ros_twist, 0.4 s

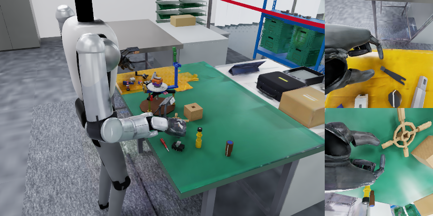R 367 -248 37, 32 55 -77, 86 -50 0, 26, tips 69 133 64, 40 133 143, 26 99 68, 2 107 72, -20 113 68. L 425 513 58, 55 -33 -76, -52 -85 0, 35, tips 52 -123 93, 5 -135 149, -8 -97 68, -29 -99 69, -49 -97 67. Camera -161 -1176 768, 38 77 -51, 90 -44 0

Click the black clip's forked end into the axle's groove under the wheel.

right_twist: {linear: {x: 0.010, y: 0.019, z: -0.025}, angular: {x: 0.00, y: 0.00, z: 0.00}}
right_gripper: {position: 0.023}
right_thumb: {thumb_x: 0.000, thumb_y: 0.000, thumb_z: 0.000}
right_index: {index_x: 0.000, index_y: 0.000, index_z: 0.000}
right_middle: {middle_x: 0.000, middle_y: 0.000, middle_z: 0.000}
right_ring: {ring_x: 0.000, ring_y: 0.000, ring_z: 0.000}
right_little: {little_x: 0.000, little_y: 0.000, little_z: 0.000}
left_twist: {linear: {x: 0.000, y: 0.000, z: 0.000}, angular: {x: 0.00, y: 0.00, z: 0.00}}
left_gripper: {position: 0.033}
left_thumb: {thumb_x: 0.000, thumb_y: 0.000, thumb_z: 0.000}
left_index: {index_x: 0.000, index_y: 0.000, index_z: 0.000}
left_middle: {middle_x: 0.000, middle_y: 0.000, middle_z: 0.000}
left_ring: {ring_x: 0.000, ring_y: 0.000, ring_z: 0.000}
left_little: {little_x: 0.000, little_y: 0.000, little_z: 0.000}
